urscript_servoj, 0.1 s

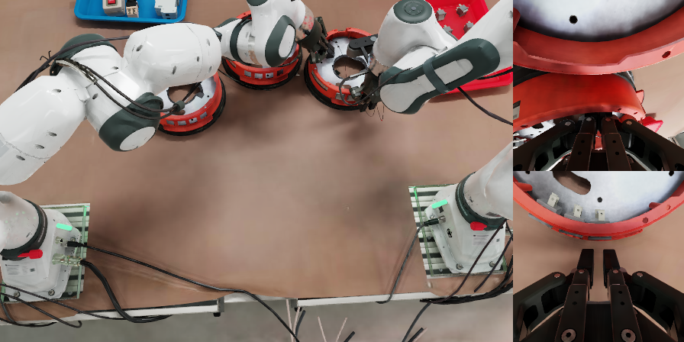R joints 41 -7 -7 -164 -4 157 26, 289 -318 61, 0 1 -100, 21 -98 -1, 11. L joints -62 64 8 -63 -41 155 -107, 470 -240 50, 13 -55 -83, 96 -13 24, 0. Camera -249 8 1085, 34 -2 -94, -7 -100 0
servoj([0.7211, -0.1252, -0.1251, -2.8642, -0.0684, 2.7376, 0.4553]) # right
rq_move(221) # right
servoj([-1.0822, 1.1101, 0.1335, -1.0911, -0.7149, 2.7133, -1.8602]) # left
rq_move(254) # left

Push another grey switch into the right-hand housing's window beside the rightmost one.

servoj([0.7186, -0.1395, -0.1275, -2.8714, -0.0717, 2.7299, 0.4552]) # right
rq_move(255) # right
servoj([-1.0819, 1.1157, 0.1338, -1.1211, -0.7110, 2.6951, -1.8557]) # left
rq_move(255) # left
